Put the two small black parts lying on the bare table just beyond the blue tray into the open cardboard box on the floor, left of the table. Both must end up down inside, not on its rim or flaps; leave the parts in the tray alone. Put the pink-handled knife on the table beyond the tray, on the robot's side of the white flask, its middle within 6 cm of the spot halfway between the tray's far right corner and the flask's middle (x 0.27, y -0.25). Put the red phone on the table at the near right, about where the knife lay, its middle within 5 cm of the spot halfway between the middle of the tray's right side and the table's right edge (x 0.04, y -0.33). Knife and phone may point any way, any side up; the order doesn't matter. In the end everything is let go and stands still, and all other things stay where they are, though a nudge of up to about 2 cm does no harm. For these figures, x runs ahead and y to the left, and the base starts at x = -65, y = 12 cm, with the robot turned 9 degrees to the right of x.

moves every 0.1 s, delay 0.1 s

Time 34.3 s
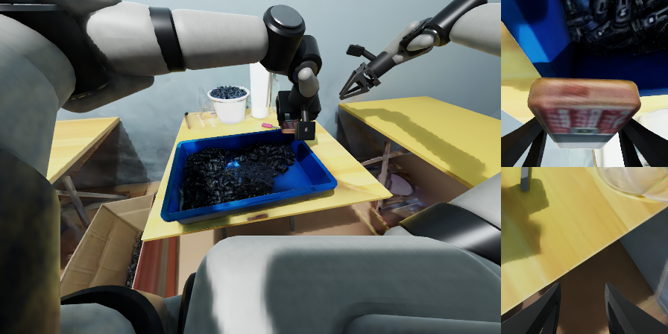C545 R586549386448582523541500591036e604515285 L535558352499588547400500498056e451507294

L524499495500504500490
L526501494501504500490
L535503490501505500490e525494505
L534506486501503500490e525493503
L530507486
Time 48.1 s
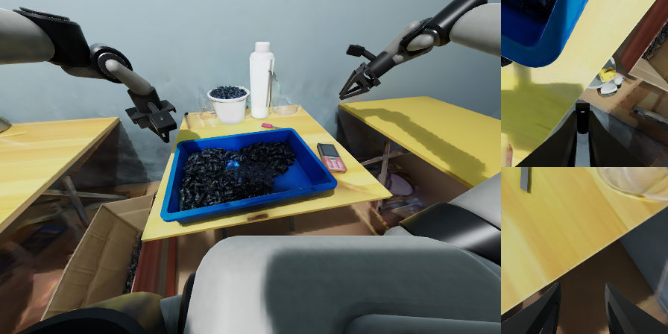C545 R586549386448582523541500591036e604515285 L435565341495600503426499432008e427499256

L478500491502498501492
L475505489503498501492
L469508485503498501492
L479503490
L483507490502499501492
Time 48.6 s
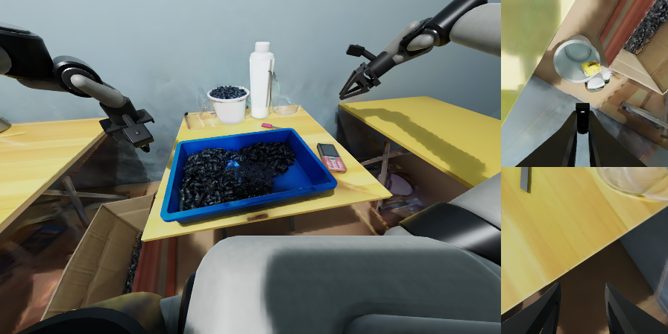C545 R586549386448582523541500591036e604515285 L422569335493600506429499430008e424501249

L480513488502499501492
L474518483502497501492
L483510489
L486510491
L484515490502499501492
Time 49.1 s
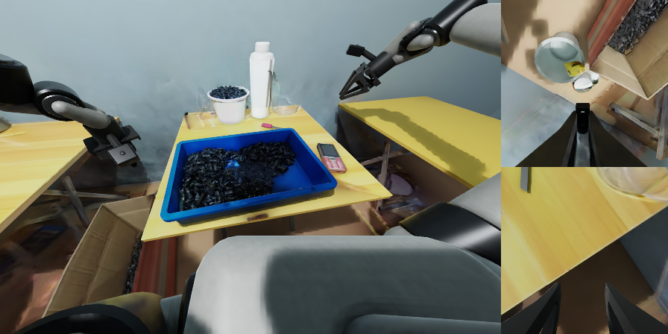C545 R586549386448582523541500591036e604515285 L412577328491599507431499427008e423502243

L479520485
L484513488501498501492
L485512491502498501492
L482515490503498501492
L478521485502498501492
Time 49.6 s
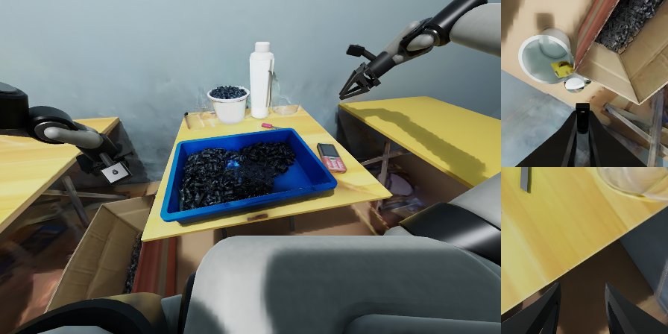C545 R586549386448582523541500591036e604515285 L404587322489599509432499427008e422504241

L484514490
L484512492502498501492
L479515490503497501492
L475519486503496502492
L481514489501497501492
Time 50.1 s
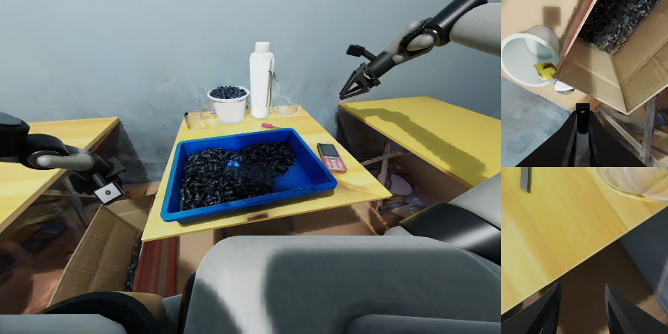C545 R586549386448582523541500591036e604515285 L396597315488599511434500425008e421506239

L483513492502498501492
L481516491503498501492
L478522487502497502492
L483515488501497502492
L486515492
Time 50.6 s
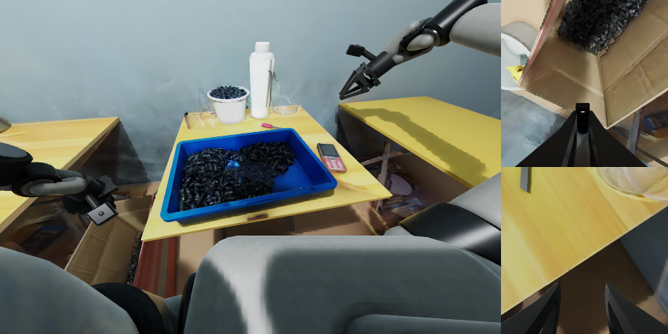C545 R586549386448582523541500591036e604515285 L388608308486598511437499423008e420508240

L486520493503498501492
L482527488502497502492
L489519491
L492518495500504500492
L493524496500508500492
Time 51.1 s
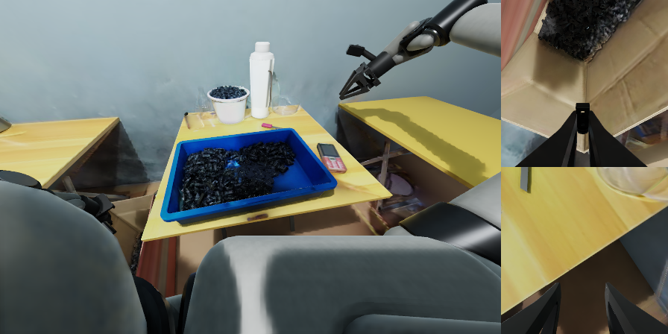C545 R586549386448582523541500591036e604515285 L383619301484598511439499421008e419510242

L491532492499509500492
L495521495499506499492
L497521496499506500492
L498526498500508499492
L499534495499509499492
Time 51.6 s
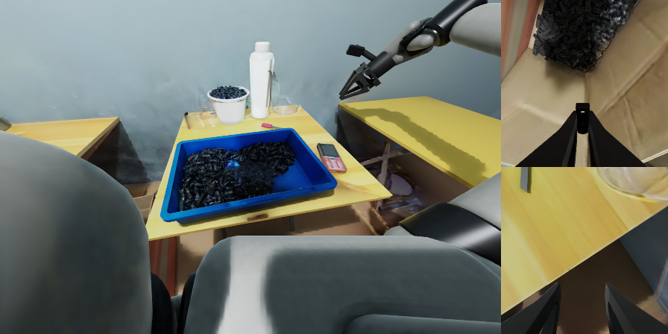C545 R586549386448582523541500591036e604515285 L380632298487598513428500431008e418516251

L500523495498505500492e496515510
L500522497499505500492e496516508
L500527497500507499492
L500535491498508499492
L502524495498506499492
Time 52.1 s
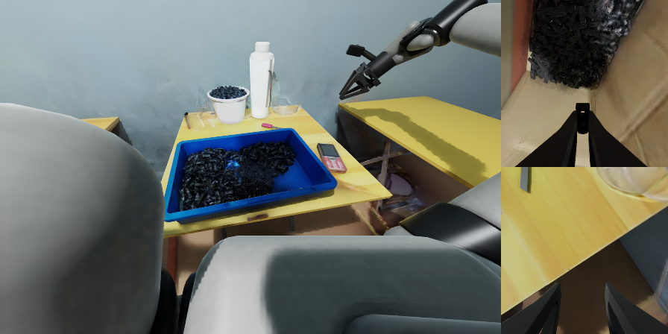C545 R586549386448582523541500591037e604515285 L381645295490599513420500440008e416524258

L501522500500506500492
L499527501501507500492
L500535495499508500492
L504525498499506499492
L502523501500506499492
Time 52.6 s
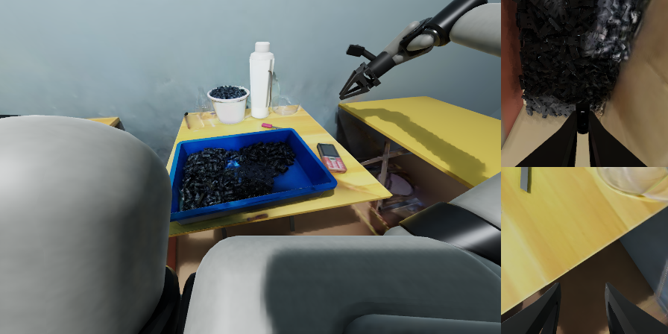C545 R586549386448582523541500591037e604515285 L383662288494599509412499452008e416538265

L499527502500507499492
L499532496499508500492e501533505
L506526498499506499492e500524500
L502520497500504499492
L499517496500504500492
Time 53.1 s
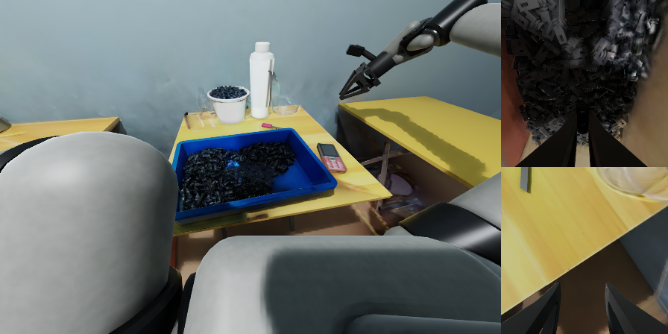C545 R586549386448582523541500591037e604515285 L384675287497600508407500463008e417550268

L497515500500503501492
L501513504501503500492
L500510506501502500492
L497508504501502500492
L498506504
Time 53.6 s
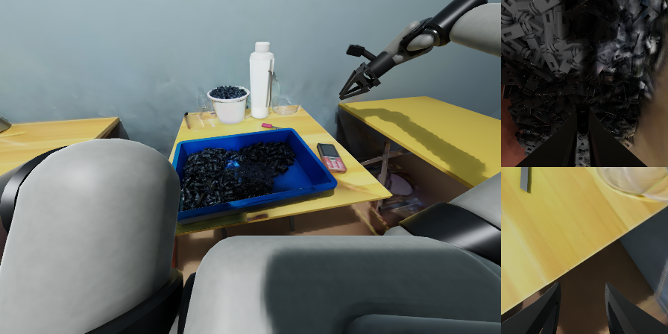C545 R586549386448582523541500591037e604515285 L384682284498600507405500469008e419558269

L498506504501501500492e498507496
L498506504e497507495
L498506500499501500492
L497504496
L496500501
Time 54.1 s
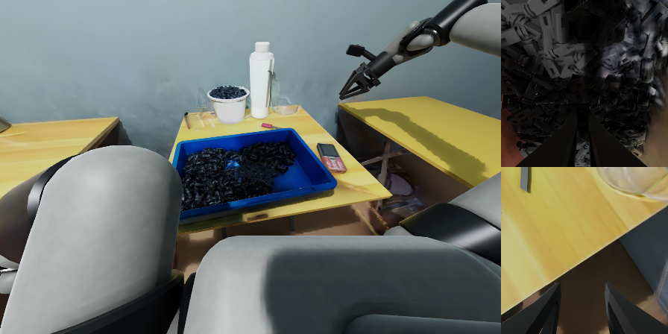C545 R586549386448582523541500591037e604515285 L385685284499600507404501473008e419562268

L498498507
L497498507
L497498507
L497497507
L497498504
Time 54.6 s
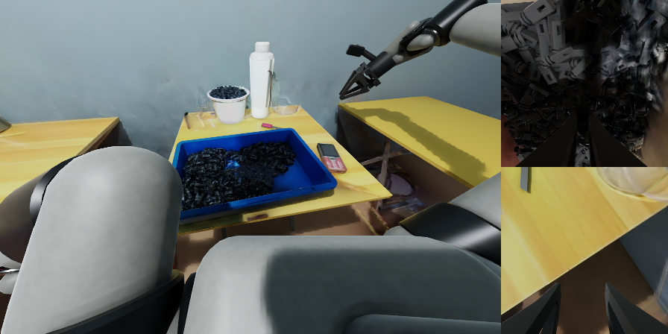C545 R586549386448582523541500591037e604515285 L385686283499600506404501473008e420562268

L498498503
L498499502
hold
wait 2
L499500500500500500519
L500500500500500500519
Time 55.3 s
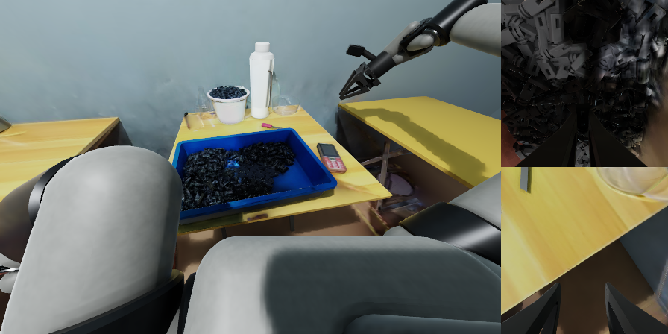C545 R586549386448582523541500591037e604515285 L384685284498600507404500472009e420562268

L501500500500500500516
hold
hold
hold
hold
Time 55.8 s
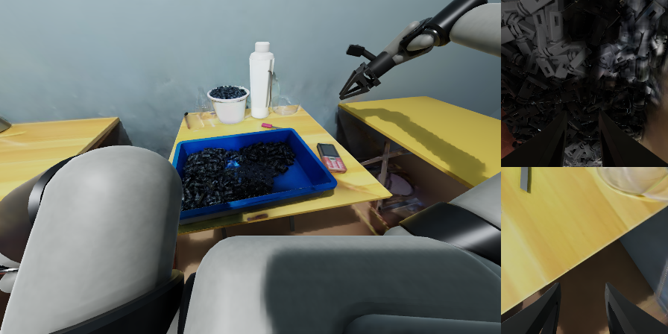C545 R586549386448582523541500591037e604515285 L384685284498600507404500472026e419561268

L498479506502494501500
L496457511503488502500
L487441515503486503500
L482438516503486504500
L488441514503486504500
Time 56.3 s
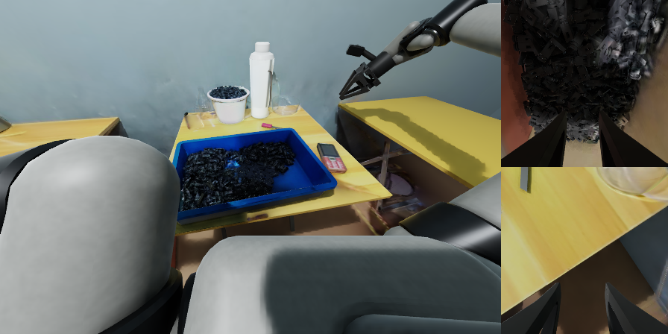C545 R586549386448582523541500591037e604515285 L384670289496599510409501458026e415545265

L491444513503486503500
L491444514503486502500
L489443513503486503500
L491443512502486503500
L493444512502485503500
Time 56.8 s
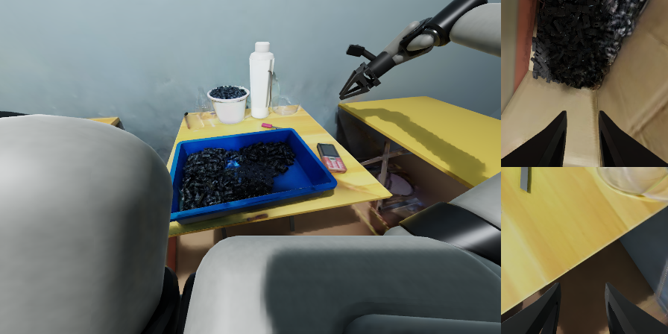C545 R586549386448582523541500591037e604515285 L381642296490599512422500438026e415523254

L497445515503485503500
L502445518504485502500
L509446521502489499500
L513448520499492496500
L519453522496495494500
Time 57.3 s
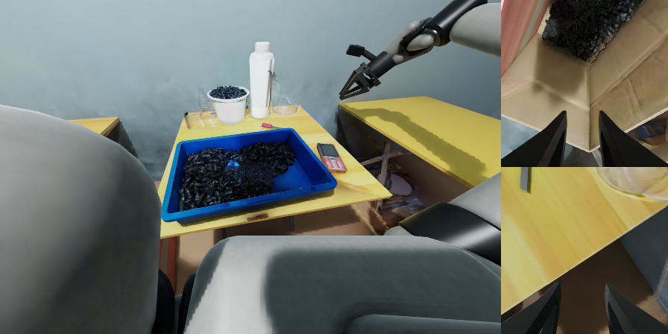C545 R586549386448582523541500591037e604515285 L383619303486598511438500422026e417511242

L525456524495497492500
L528460524495497492500
L530462525496497492500
L531463524495497492500
L531463525495498492500
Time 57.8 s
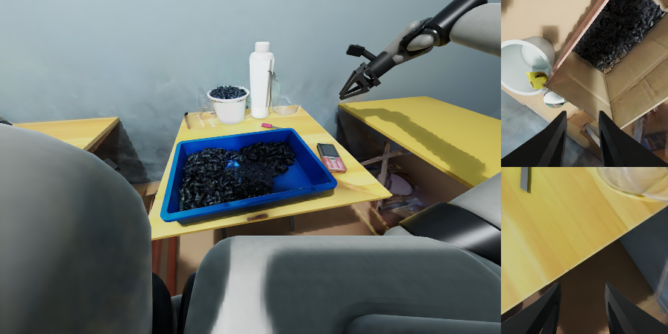C545 R586549386448582523541500591037e604515285 L396597314499600503444501417026e418508242

L531463526495498492500
L532463526495498492500
L532464526495497492500
L532464526496496492500e497503515
L535467526495497492500e497504517
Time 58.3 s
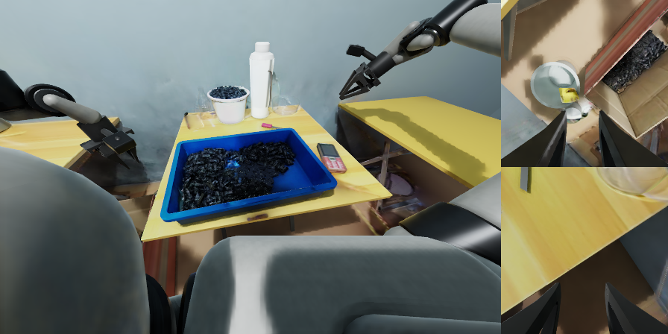C545 R586549386448582523541500591037e604515285 L413578327514599493448502415026e418507248

L540476522493497491500
L536489517492497492500
L533489518495498493500
L530487518497498494500
L517492511498498497500
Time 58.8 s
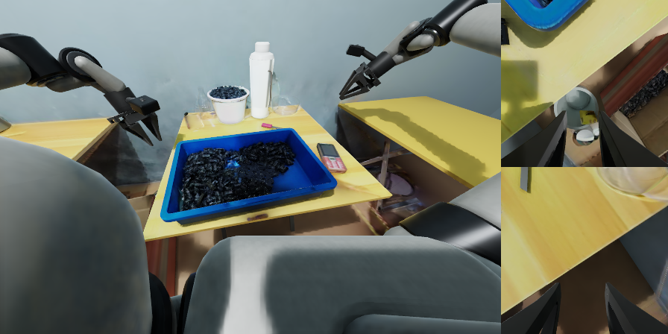C545 R586549386448582523541500591037e604515285 L432564339529595486452501412026e419509258

L520496510498499497500
L526497512496497495500
L532495514496498494500
L522497510498499496500
L515499508498499497500
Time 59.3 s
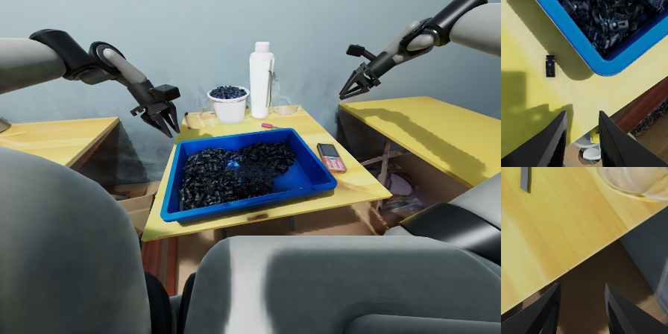C545 R586549386448582523541500591037e604515285 L445562345536592482454500411026e420510264

L514499508498498497500e507497509
L516500508498499497500e508496509
L514499506
L511498506500499498500
L508498505
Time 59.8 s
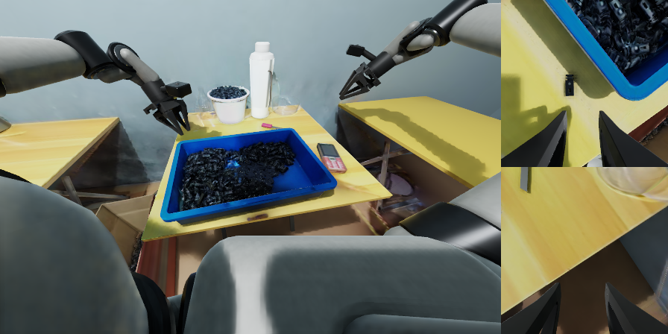C545 R586549386448582523541500591037e604515285 L452562348539590480455499411026e422510268

L508500504499498498500
L508501504
L507500504
L507500504499499498500
L504500503
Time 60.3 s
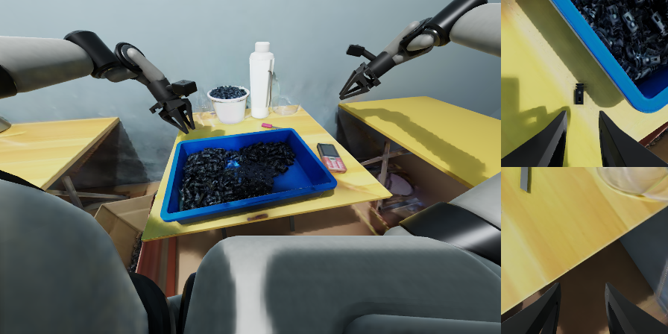C545 R586549386448582523541500591037e604515285 L455561349541589479456499410026e423510270

L501501502e504496502
Le504496501
hold
L501498502
hold
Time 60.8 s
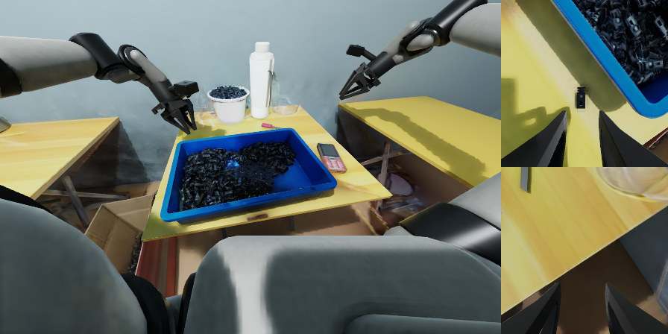C545 R586549386448582523541500591037e604515285 L456562350542588479457499410026e424510271

hold
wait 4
L503514498500501500500
L505525497500502500500
L504525495
L502524496499502502500
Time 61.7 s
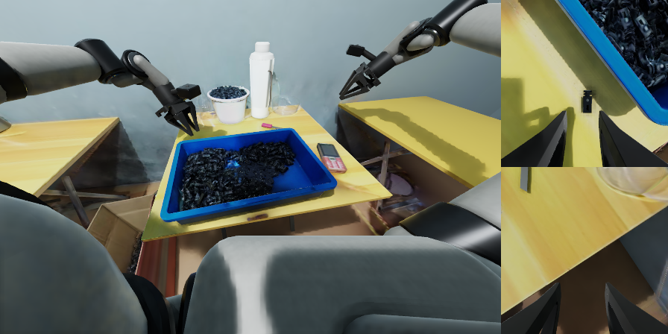C545 R586549386448582523541500591037e604515285 L457566350543588480457501410026e424510271

L502520497
L503518497
L502517496499502500500
L502513497
L501511497e504499503
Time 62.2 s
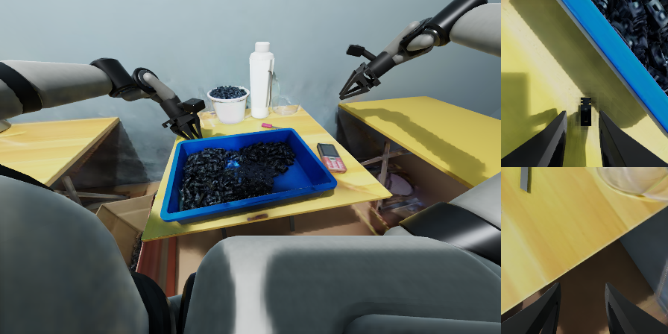C545 R586549386448582523541500591037e604515285 L458573349543588479455501411026e424512272

L501510498e504497502
L501508500
L502504501
L501507499
L500506499
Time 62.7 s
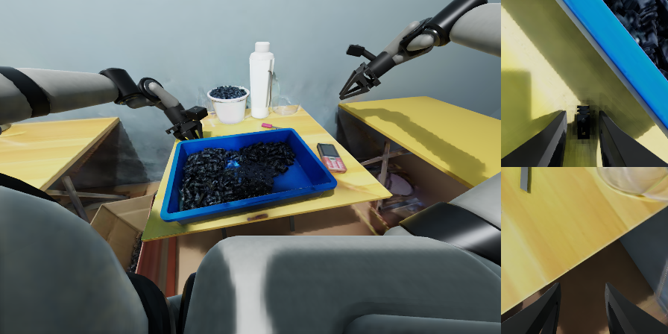C545 R586549386448582523541500591037e604515285 L459578349543588479454500411026e425512273

L499504499
L499504498
L499503498
L499503499
L500503499
L500502499
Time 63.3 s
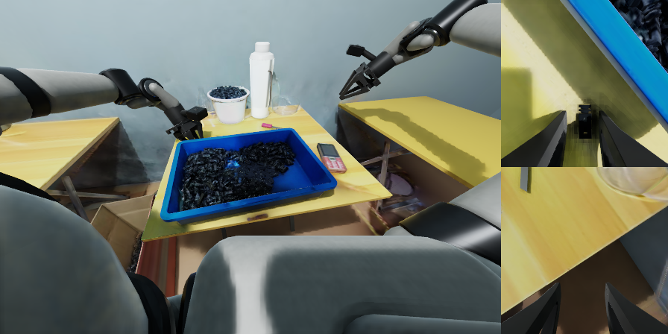C545 R586549386448582523541500591037e604515285 L459578349542588479454501411026e425512273

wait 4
L500500499500500501474
L500499499499500501474
L500499500500500500487
L500499500500499500492
L499499500500499500492
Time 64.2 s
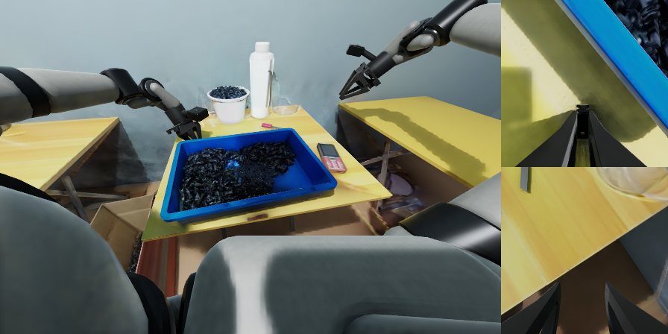C545 R586549386448582523541500591037e604515285 L459578349542588479454501411008e425512273

L499499500500499500492
L492482501
L486464501
L476463498502500502492
L469468497505500504492
L467478492504501505492
L465486490504501505492
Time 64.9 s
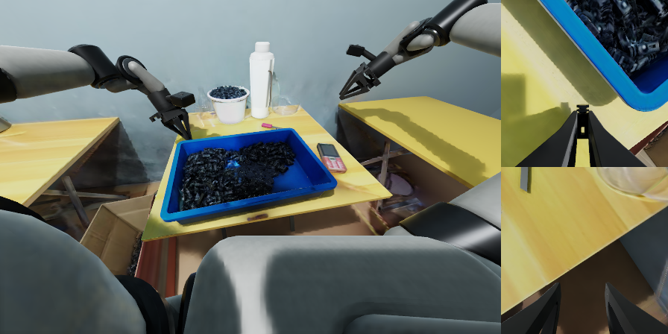C545 R586549386448582523541500591037e604515285 L451567347538590479452500412008e424509269

L463491488505501506492
L462491487505500506492
L475492492504500504492
L476498491504500504492e502493488
L472504487505501506493e501493486
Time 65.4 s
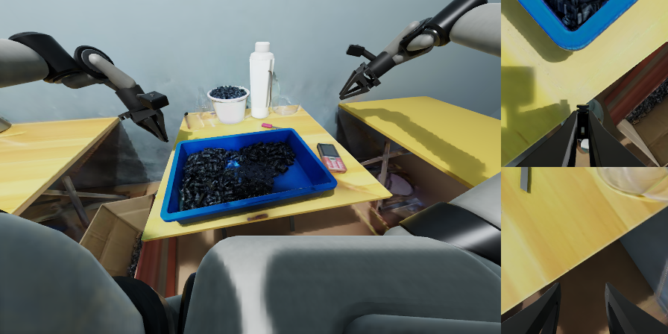C545 R586549386448582523541500591037e604515285 L436564341531594483451500413008e422507262

L466503486506501507493
L479496494505500504493
L481503492504500503492
L478511488505501504492
L471516482504501505492
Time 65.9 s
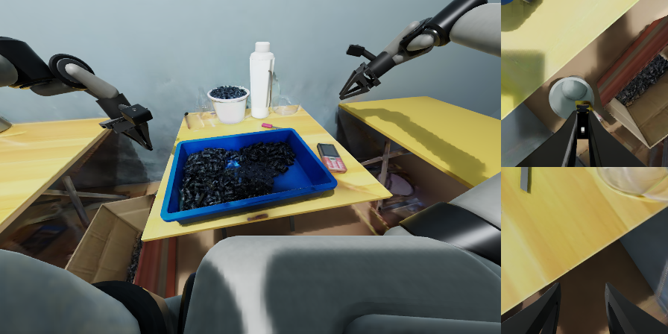C545 R586549386448582523541500591037e604515285 L424569335521597489448501414008e422505256

L481508489503500503492
L485511491503501503492
L483517488504502504492
L477523482503502505492
L484513489502500503492
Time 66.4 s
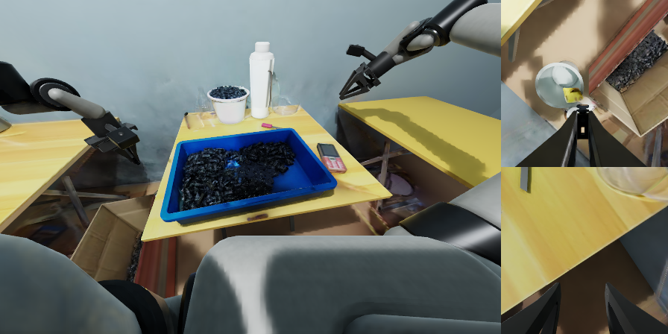C545 R586549386448582523541500591037e604515285 L415576329514599493446501416008e421506251

L487512491503500502492
L484518489505501504492
L478524482504502505492
L485514487502501503492
L487512490503501502492
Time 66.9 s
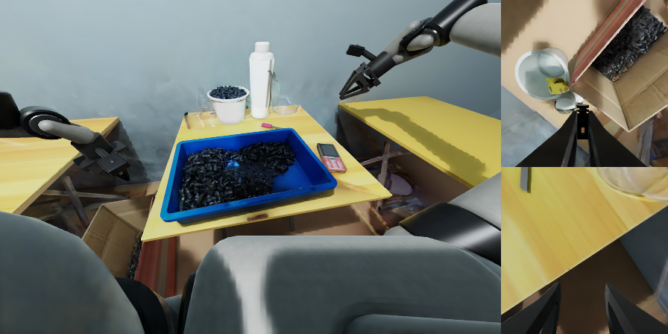C545 R586549386448582523541500591037e604515285 L404587321505600497445501416008e420507246

L484518489504501504492
L479523484504501505492
L485515488502500503492
L486512491503500503492
L482517489504501504492
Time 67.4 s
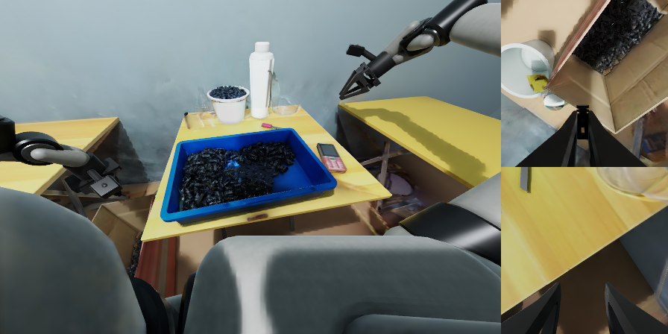C545 R586549386448582523541500591037e604515285 L396596315499600502443501418008e419507243

L478522485504501505492
L485516487502500503492
L488515491503500504492
L486521490504501505492
L483525486504501505492
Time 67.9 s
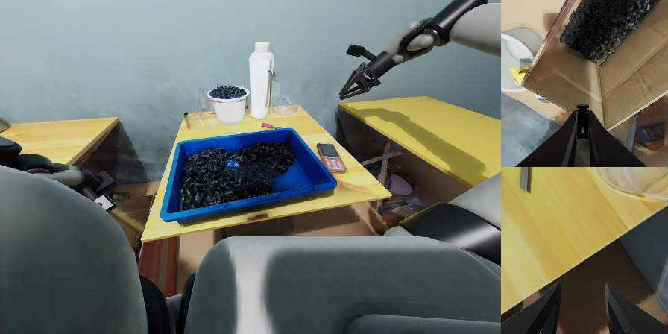C545 R586549386448582523541500591037e604515285 L389604310492599507441501419008e419508241

L488517487502500503492
L492517492503502503492
L492524492503504503492
L490531487502504503492
L494521490
